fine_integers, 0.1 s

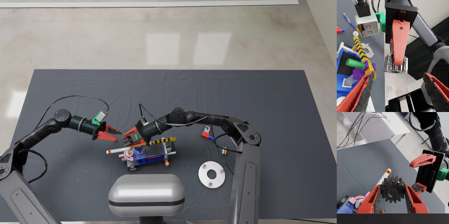R 386 110 306, -25 87 -43, 65 48 60, 40. L 403 160 310, -31 -95 -11, -64 12 76, 65. Camera 65 -30 1208, 45 -3 -89, -3 -100 2
38630,10965,30594,-6364,-21640,-12101,4047,40318,16034,30988,14744,-8157,2890,6508

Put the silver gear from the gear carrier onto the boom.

38648,11063,30545,-6385,-21584,-12143,0,40223,15848,30557,14548,-8166,2881,6584
